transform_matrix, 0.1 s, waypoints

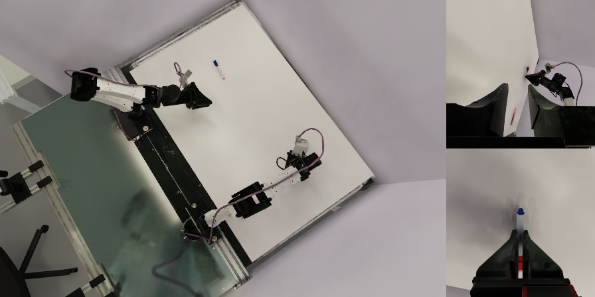R 474 -308 32, 27 29 -92, -71 71 2, 8. L 302 127 154, 89 -25 -38, 32 -26 91, 35. Camera 129 -266 1318, 10 15 -98, 84 -55 0
right matrix: -0.655 -0.706 0.269 0.474 -0.642 0.708 0.294 -0.308 -0.398 0.020 -0.917 0.032; gripper: 0.008
left matrix: 0.332 0.318 0.888 0.302 0.931 -0.260 -0.255 0.127 0.150 0.911 -0.383 0.154; gripper: 0.035

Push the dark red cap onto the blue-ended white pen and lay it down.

right matrix: -0.668 -0.700 0.251 0.467 -0.658 0.714 0.241 -0.322 -0.348 -0.004 -0.937 0.020; gripper: 0.000
left matrix: 0.337 0.324 0.884 0.302 0.930 -0.263 -0.258 0.126 0.149 0.909 -0.390 0.154; gripper: 0.036
